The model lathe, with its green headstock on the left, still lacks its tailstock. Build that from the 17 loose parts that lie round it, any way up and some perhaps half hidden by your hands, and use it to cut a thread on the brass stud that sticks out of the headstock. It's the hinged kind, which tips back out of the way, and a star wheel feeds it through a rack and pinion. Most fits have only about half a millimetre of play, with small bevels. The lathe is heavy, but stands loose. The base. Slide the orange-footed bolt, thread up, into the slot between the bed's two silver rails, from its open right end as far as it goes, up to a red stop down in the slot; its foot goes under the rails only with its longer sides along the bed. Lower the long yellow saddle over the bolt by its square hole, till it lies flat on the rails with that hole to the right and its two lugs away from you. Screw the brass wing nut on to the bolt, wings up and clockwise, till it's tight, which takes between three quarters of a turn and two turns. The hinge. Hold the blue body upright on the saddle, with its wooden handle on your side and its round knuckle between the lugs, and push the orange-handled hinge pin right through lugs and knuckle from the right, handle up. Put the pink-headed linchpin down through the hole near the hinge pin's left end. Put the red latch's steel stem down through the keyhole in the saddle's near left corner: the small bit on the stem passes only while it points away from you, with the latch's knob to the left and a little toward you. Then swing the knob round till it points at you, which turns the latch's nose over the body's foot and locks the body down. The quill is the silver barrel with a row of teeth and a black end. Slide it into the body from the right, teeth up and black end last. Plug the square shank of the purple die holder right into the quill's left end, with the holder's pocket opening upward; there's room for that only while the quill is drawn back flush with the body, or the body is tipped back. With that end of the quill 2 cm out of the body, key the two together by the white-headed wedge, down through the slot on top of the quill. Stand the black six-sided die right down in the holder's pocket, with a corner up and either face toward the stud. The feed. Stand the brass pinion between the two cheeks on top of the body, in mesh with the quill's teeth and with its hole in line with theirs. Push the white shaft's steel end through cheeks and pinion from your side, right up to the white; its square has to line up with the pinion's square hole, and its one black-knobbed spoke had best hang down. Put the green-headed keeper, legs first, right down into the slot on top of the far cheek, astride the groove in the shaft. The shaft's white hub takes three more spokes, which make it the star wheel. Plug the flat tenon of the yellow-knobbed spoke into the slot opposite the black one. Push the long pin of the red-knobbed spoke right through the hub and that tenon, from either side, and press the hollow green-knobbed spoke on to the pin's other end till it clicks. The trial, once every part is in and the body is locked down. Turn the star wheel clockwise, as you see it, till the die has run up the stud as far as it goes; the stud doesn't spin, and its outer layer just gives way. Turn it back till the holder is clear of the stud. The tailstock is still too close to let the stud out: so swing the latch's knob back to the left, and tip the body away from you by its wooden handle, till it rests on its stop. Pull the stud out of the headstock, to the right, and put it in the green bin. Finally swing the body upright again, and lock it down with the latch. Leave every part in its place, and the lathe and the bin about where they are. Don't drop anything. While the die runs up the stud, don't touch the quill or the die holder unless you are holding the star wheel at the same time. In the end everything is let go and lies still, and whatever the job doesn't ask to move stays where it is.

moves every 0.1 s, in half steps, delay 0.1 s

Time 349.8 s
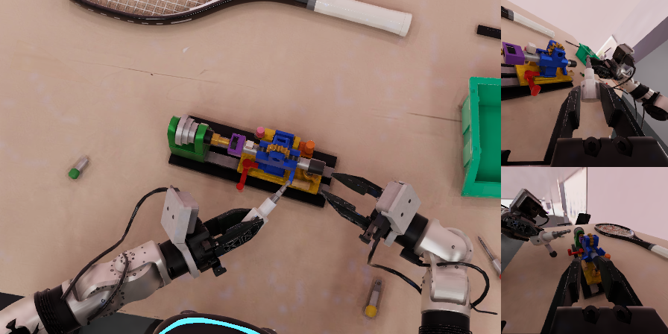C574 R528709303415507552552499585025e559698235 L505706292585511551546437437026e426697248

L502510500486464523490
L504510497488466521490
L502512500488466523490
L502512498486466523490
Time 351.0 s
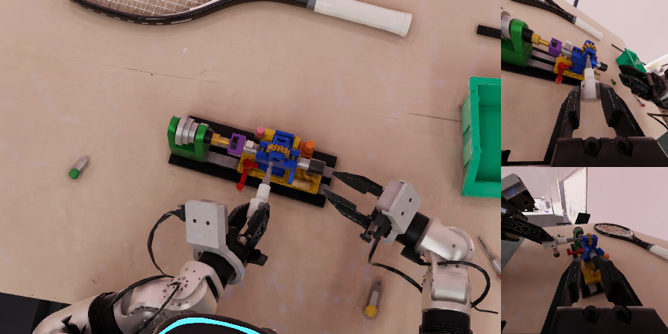C574 R529709304415508552552499585025e559698235 L505710297546540579583449478026e442707251

L505502495
L505502495
L505500495
L505500495
L505500495
L505500495
L503500495
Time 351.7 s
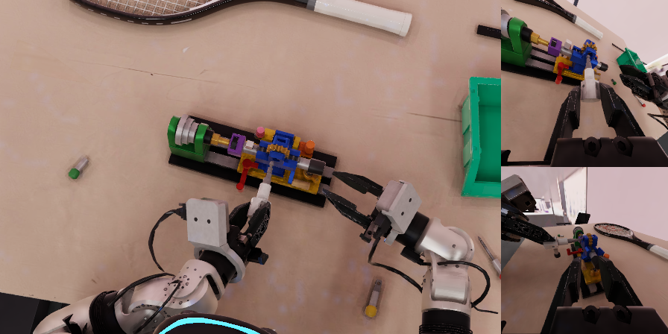C574 R529709304415508552552499585025e559698235 L505710297546541579583449478026e442707252

L502498498
hold
hold
hold
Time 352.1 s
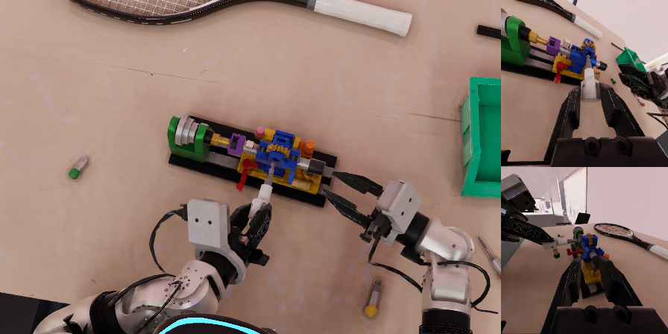C574 R529709304415508552552499585025e559698235 L506710296546541579583449477026e443707252

hold
L501500504498502500490
L503498505498504498490
L501498506
L499502504
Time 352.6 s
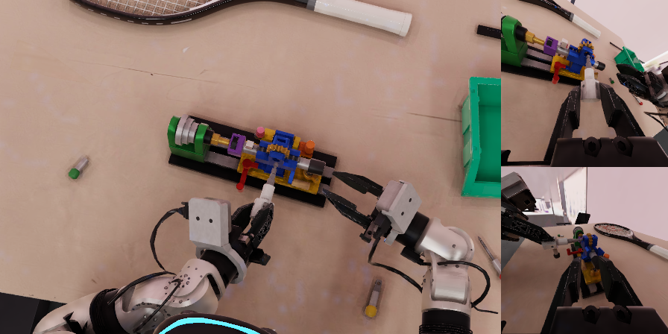C574 R529709304415508552552499585025e559698235 L506709297548541577582448476026e443707253

L497504507
L498502509
L498502511
L500502512
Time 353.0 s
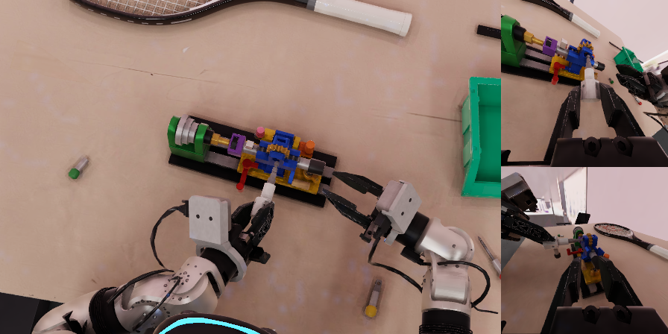C574 R529709304415508552552499585025e559698235 L506709297549541577582447476026e442707253

L500504512
L500502512
L500502510
L500502510
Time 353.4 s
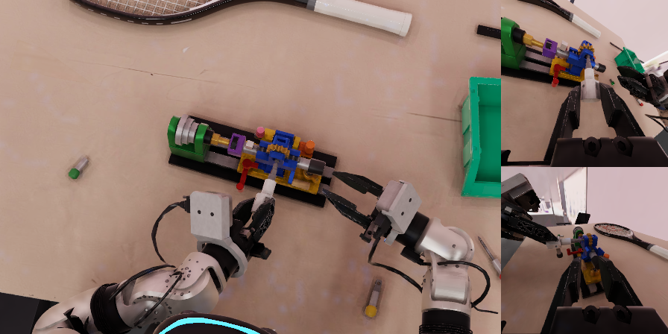C574 R529709304415508552552499585025e559698235 L507709299549541577582448476026e443707254

L500502508
L497500507
L497500505
L499500504
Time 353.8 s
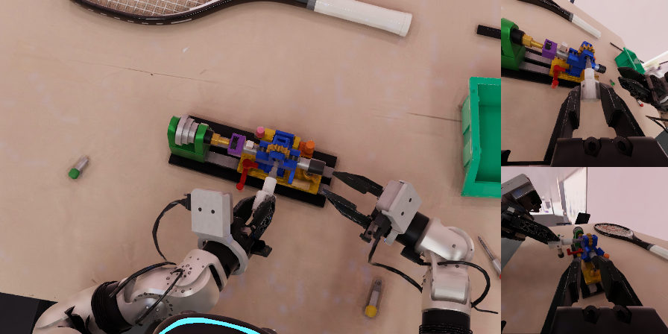C574 R529709304415508552552499585025e559698235 L507710299549541577582448476026e443707254

L499500504
L499500504
L499500504
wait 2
L501502506
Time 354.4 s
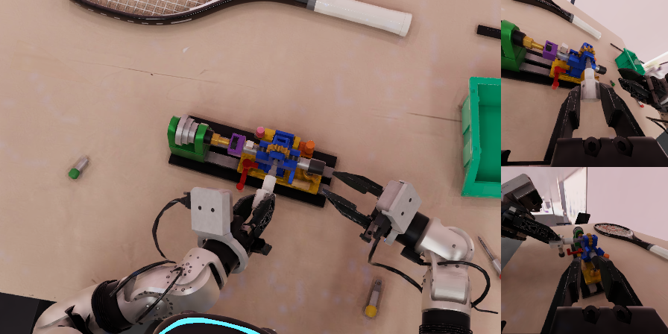C574 R529709304415508552552499585025e559698235 L507709300548541577582448476026e443707255

L502502512
L503500516
L502500512
L503498514
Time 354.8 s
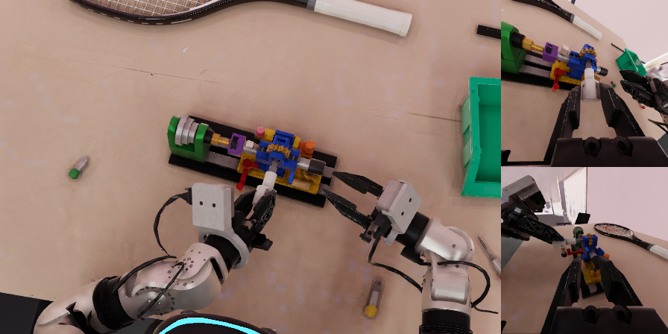C574 R529709304415508552552499585025e559698235 L507710301548542577582448477026e443706256

L503498514
L504498518
L503500514
L503500514
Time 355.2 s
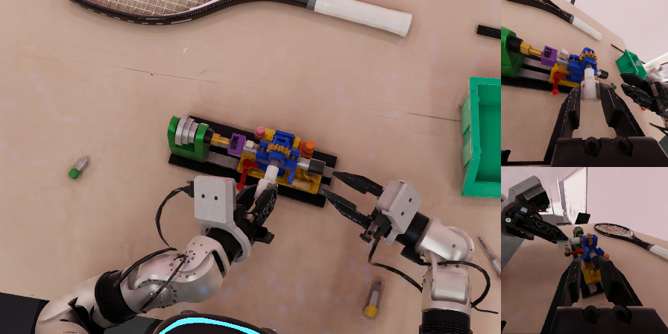C574 R529709304415508552552499585025e559698235 L508710304548542577582448476026e444706257

L503498516
L505498515
L503498514
L502498508
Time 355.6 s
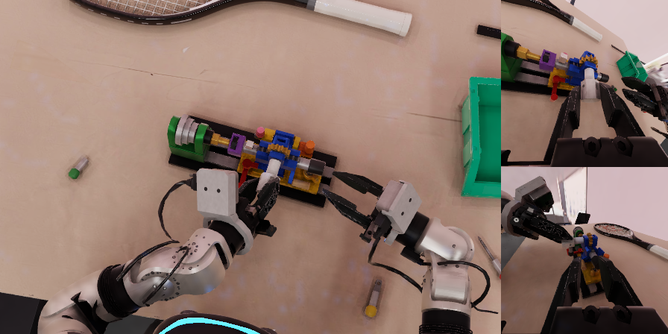C574 R529709304415508552552499585025e559698235 L508710306548542577582448476026e445705259

L501498504
L501500504
L501500504
L501500504
L500500500
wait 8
R522512496493512495511
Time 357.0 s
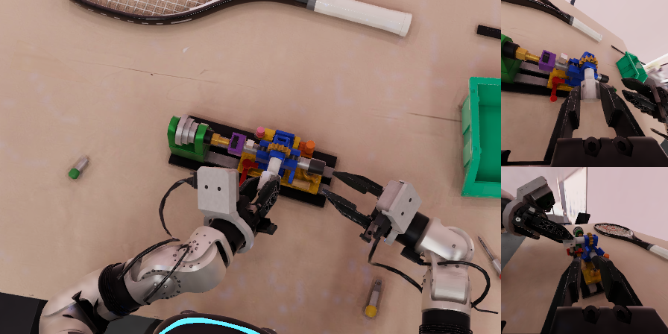C574 R529709304415508552552499585025e559698234 L509710306548542577582448477026e445705259

R544524493485526489511
R561532488481534486507 L500500500500500500514
R561528490481534486500 L500500500500500500514
R562528492481534486500 L496494491500500500512
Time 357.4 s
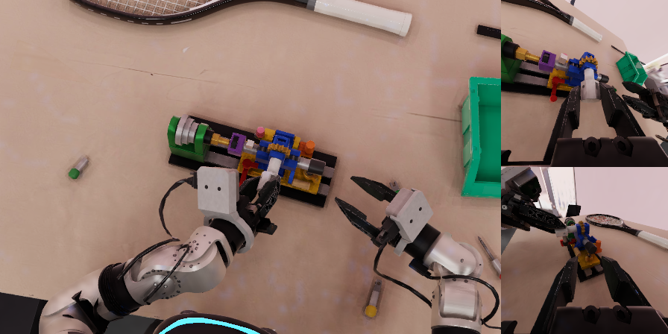C574 R536713302424518563564502577035e561697229 L509710306548541577582448476032e445705259

R564528491481536486500 L488488482
R565530489481536486500 L479476466
R565530489481536486500 L473470456
R565530489481536486500 L480468473505514503500
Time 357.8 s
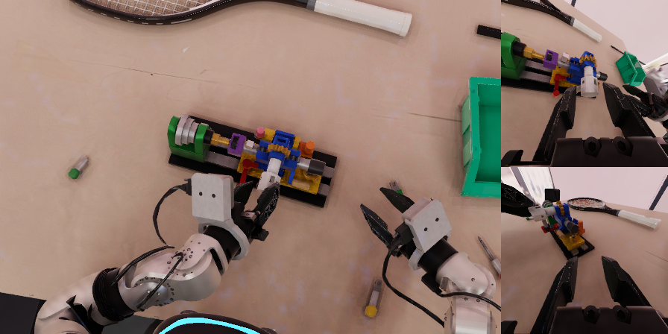C574 R548720300443534575580503559035e564695223 L506707302548542577582448477038e442704259

R567530489481536486500 L489472494508530509500
R567532487479538486500 L494480509511540512500
R569532486479538486500 L498484511509542513500
R545522489486524491500 L499488515509540513500
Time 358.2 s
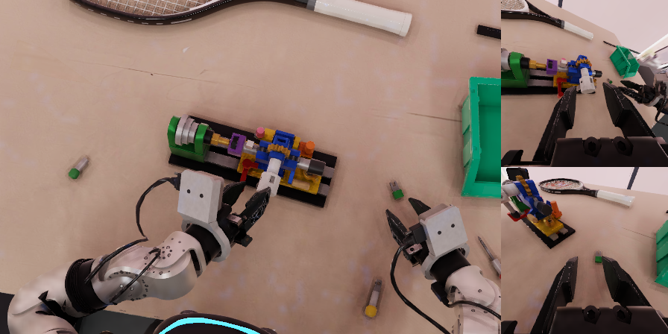C574 R557725299461546580590502543035e565693219 L504703302558540570580454460038e436699261

R525510493493512495500 L497490517509540513500
R511502494 L495492517509540513500
R507500495 L494494520511540514500
R505500495 L492494520511540514500
